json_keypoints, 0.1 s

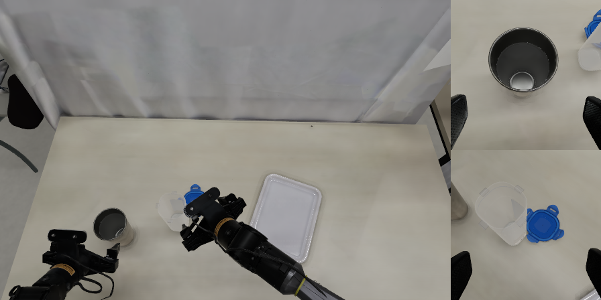R 283 13 249, 48 42 -77, 63 -77 -2, 99. L 215 279 202, 60 -5 -80, -9 -100 -1, 99. Camera 64 -37 992, 47 0 -88, 1 -100 1
{"right": {"points": [225.8, -36.9, 341.3, 245.5, 59.5, 250.2, 321.3, -32.7, 247.4]}, "left": {"points": [143.5, 285.3, 298.4, 209.4, 219.9, 201.8, 220.6, 338.8, 202.7]}}

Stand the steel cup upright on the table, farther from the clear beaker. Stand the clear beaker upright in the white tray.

{"right": {"points": [226.7, -15.6, 335.7, 243.3, 78.8, 242.0, 321.5, -11.4, 241.0]}, "left": {"points": [143.5, 285.1, 298.5, 209.5, 219.8, 201.9, 220.7, 338.6, 202.9]}}
